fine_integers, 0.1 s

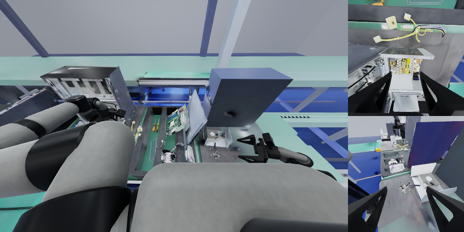R 291 -266 137, 32 88 -34, 94 -34 0, 90. L 451 451 126, 0 -4 -100, -100 -3 0, 68. Base. Camera 63 62 603, 70 1 -72, 1 -100 -1
29061,-26620,13703,-17553,-12362,-12308,8951,45118,45117,12634,22299,-21719,364,6776,0,0,0

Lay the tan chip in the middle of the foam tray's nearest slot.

29066,-26615,13689,-17555,-12361,-12305,8943,44950,42908,12539,22527,-21508,219,5622,0,0,-7
